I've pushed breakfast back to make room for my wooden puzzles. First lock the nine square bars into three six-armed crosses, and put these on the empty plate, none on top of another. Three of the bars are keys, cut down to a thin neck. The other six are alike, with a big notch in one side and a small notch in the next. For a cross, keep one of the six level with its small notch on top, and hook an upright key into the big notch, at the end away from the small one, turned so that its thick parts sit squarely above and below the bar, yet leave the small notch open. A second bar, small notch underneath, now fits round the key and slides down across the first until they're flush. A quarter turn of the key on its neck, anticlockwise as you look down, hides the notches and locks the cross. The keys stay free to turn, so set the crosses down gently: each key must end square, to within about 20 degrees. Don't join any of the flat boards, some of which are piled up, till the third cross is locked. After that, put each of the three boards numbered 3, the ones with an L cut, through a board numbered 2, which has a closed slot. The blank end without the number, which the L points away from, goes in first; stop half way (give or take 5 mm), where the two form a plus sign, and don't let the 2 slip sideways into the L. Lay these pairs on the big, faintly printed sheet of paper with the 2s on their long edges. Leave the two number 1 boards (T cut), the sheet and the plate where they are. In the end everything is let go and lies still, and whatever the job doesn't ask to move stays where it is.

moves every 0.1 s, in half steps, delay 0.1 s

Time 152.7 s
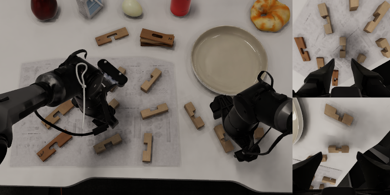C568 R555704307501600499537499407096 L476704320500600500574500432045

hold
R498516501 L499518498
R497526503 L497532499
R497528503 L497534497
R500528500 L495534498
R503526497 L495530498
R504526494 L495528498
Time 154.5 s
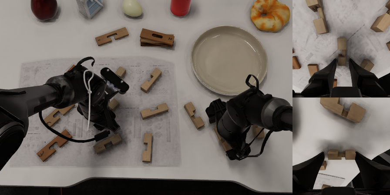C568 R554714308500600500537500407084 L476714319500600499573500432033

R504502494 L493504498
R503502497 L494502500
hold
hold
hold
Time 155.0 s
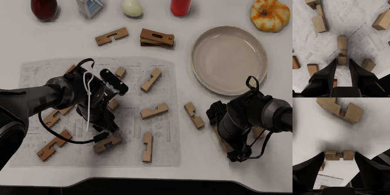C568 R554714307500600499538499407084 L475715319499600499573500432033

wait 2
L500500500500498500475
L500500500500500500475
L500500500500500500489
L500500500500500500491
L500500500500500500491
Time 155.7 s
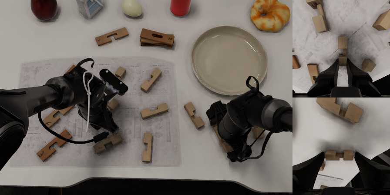C568 R554714307500600499538499407084 L475715319499600499573500432018

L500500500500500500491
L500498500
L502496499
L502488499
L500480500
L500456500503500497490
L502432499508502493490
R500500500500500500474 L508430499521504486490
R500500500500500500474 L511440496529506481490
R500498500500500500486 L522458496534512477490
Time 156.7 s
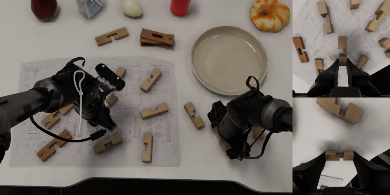C568 R554714307500600499538499407069 L475705318505600507573502432018

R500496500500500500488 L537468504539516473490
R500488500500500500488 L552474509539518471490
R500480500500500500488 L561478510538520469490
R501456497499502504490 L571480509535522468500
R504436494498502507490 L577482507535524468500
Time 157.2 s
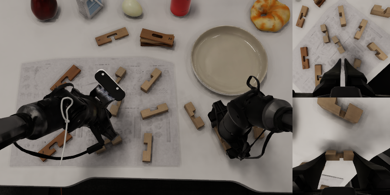C568 R555712307500600499538499407069 L483702319524592529566507425005

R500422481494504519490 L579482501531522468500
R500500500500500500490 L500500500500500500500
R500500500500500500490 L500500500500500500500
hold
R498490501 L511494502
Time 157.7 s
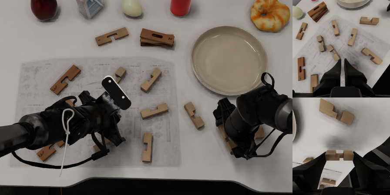C568 R555708306497600498537499407069 L488702319532588535562508422005

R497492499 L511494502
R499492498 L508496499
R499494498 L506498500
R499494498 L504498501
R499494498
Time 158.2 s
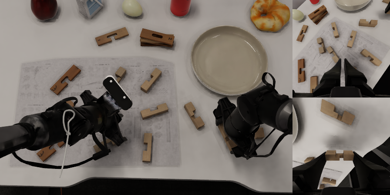C568 R555707306497600499537500407069 L489701319534587536561508421005

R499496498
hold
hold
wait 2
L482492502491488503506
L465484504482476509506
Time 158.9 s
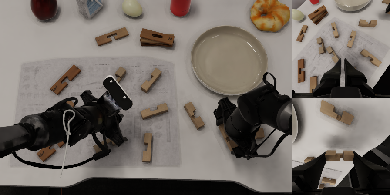C568 R556707306497600498537500407069 L489701319534587535561508421008

L456478507474466511509
L453474512473462514506
L459478515473462514509
L463482515473462514507
L471492515471462515509
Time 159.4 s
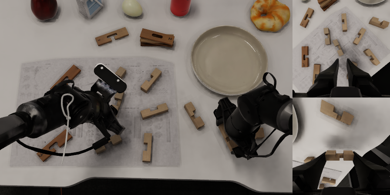C568 R556707306497600498537500407069 L483698320521594526577500436021

L479502512470462517506
L491514510470462517509
L498520507470464517507
L497516503479476512500
L500514500484482510507
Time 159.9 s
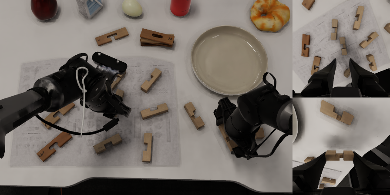C568 R556707306497600498537500407069 L482699323506599509591498458034

L502514499490486508506
L506514500489486506500
L508514497489488506500
L506512498489488506500
L507512495489488506500
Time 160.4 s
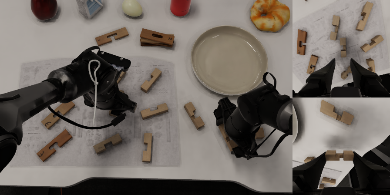C568 R555707306497600498537500407069 L484703324503600504594499466040

L505510496491490505500
L503506497493492505500
L499502496497496503500
L497498497
L497498497
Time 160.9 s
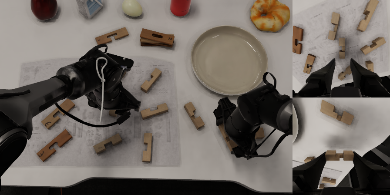C568 R555707306497600499537500407069 L485704324501600501595499470040

L497498497
L497498497
L497498497
hold
hold
hold
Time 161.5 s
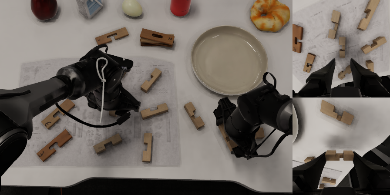C568 R555707306497600499537500407069 L485704323500600500596500470040

hold
L498516501500498500500
L496530501
L496532501
L494536500
L493534498
L493532498
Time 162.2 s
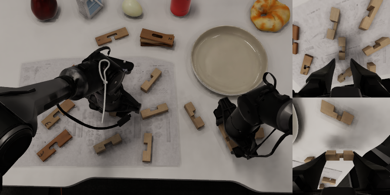C568 R555707306497600499537500407069 L485708323500600500596500471040

L491528499
L492524501
L492524501498498501493
L491524499498498501493
L491524499
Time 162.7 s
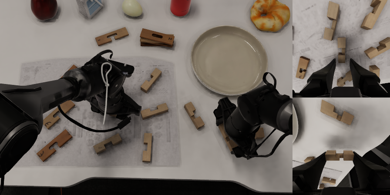C568 R555707306497600499537500407069 L485712323500600499596500471036

L491518499
L491514499
L491510499
L491510499
L493508498
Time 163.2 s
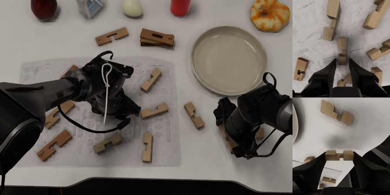C568 R555707306497600499537500407069 L485714323500600499596500471034

L496504499
hold
hold
hold
hold
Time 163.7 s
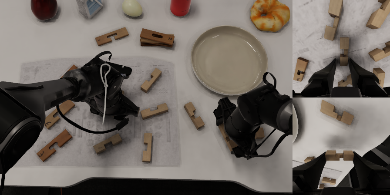C568 R555707306497600498537500407069 L484714323500600499596500472034

L500500500501500502474
L500500500501500502474
L501500497500500500489
L502500499500500500491
L502500499500500500491
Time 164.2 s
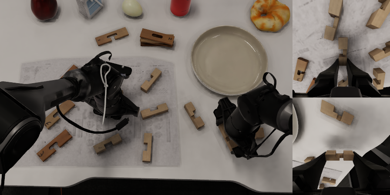C568 R555707306497600498537500407069 L484714323500600499596500472018

L502500499500500500491
L501498497
L502496499
L502488499
L502480499
L507458502505504496490
L513436506510506492490
L527434516522512486490
L537444521529518481490
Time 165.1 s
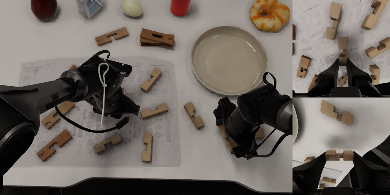C568 R555707306497600498537500407069 L485708324502600503596498471018

L546460522534524477490
L553470524536526475490
L559478523537528474490
L563480522538530476490
L566480517538530476490
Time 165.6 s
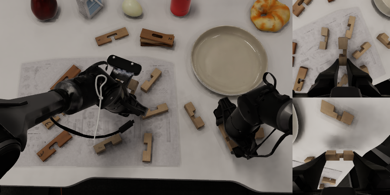C568 R555707306497600498537500407069 L494705327517596520590493456018

L567480514536532475490
R478482487494504513490 L569480509535532473490
R459466474488508526490 L572482506536532475490
R442450470486508537490 L571486498533530473490
R436444470485508541490 L569490492529530475490
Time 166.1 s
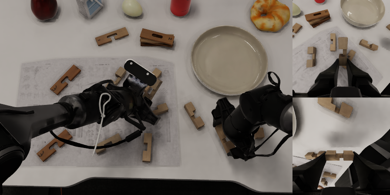C568 R550702303486599494534499406069 L508703328541584537575492434018

R455458480489504529490 L550492493521522482490
R453456483492504531490 L550492486519522481490
R450450484491502535490 L555492480520526478490
R459460487493502528490 L545492484517520483490
R455456488494502532490 L549490476520524480490
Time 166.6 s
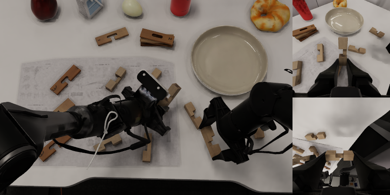C568 R539692299463592489531501405069 L518703324557572539562493422018

R449450488494502536490 L554490468522526477490
R443446490490504542490 L559490458524530472490
R443448495486504543490 L561490451525532470490
R460478500487506534490 L555488446523530470490
R478506504487504524490 L547486447520528472490
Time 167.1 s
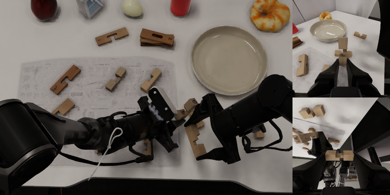C568 R529683298440578485528503404069 L529704316575556535545495411018

R491526503488504515490 L537486455517524477490
R499532498489502506490 L527488463514518480490
R504530494492502503490 L521490469511514483490
R506528494 L516490473510512486490
R507526495 L513490478508510487490
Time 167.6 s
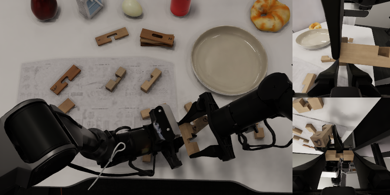C568 R528686299435574483527501404069 L534703308585545529534497406018

R508524497 L510492481507508489490
R508524499 L510492481507508489490
R508524499 L510492481506508492490
R508526499 L510492481506508492490
R506522498 L507492489506506494490
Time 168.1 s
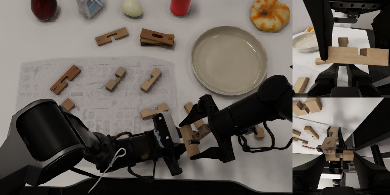C568 R528689299434573482527501404069 L536703304589539525528497404018

R506516498 L504494494504504494490
R506514498 L503494497505502496490
R506512498 L502494499
R506512498 L502492499
R505512496 L502492499
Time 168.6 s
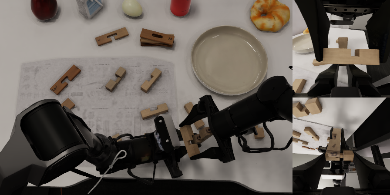C568 R528689299434573482527501404069 L536703303590538524527498404018

R503510497 L502494499
R502506499 L501494502
L501496502
hold
hold
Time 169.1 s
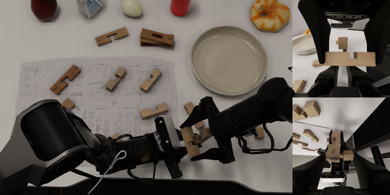C568 R529691299435574482526499403069 L537703303590537524526499403018

hold
R504504501
R506506500499498503490
R511512500
R515516501
R517516500
R517516500
R515506499
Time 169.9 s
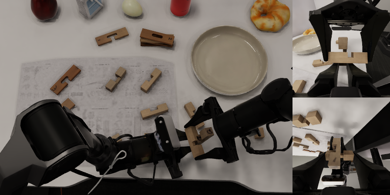C568 R532694300434573482526500403069 L537703303590537524526499403019

R512498498
R513492500
R514488503
R511488502500498494490
R507490502503496490490
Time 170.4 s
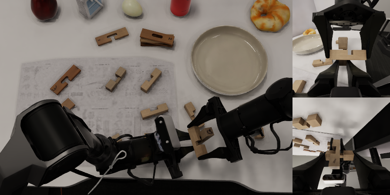C568 R534694300433572481526499403069 L537703302590537524526499403019

R505492502507498478490
R506494504511498466490
R506498506514500457490
R507500508517500453490
R506502511516500460490
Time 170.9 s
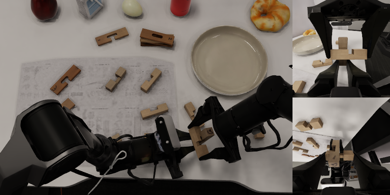C568 R534693299450585484527498404069 L537702302590536523526499403019

R505504513514500467490
R507506514509500478490
R507508514508500487490
R514510516506500492490
R521512518505500496490
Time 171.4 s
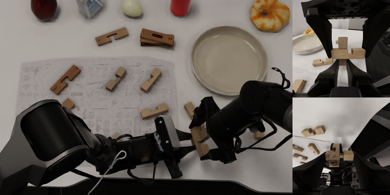C568 R535695300463592488526497404069 L536703303590537524526499403019

R522512515504500492490
R520512514505498490490
R517510511503500497490
R512508510501500504490 L502496499
R508504499500500506490 L502496499
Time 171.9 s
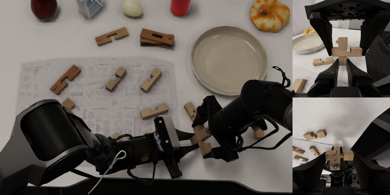C568 R537696301464593488527498404069 L536703303589538524527499404019

R509504490 L504496499
R510504488501500502490 L503496497
R509504484501500497490 L502496499
R508502480502498493490 L502496499
R506502481501498491490
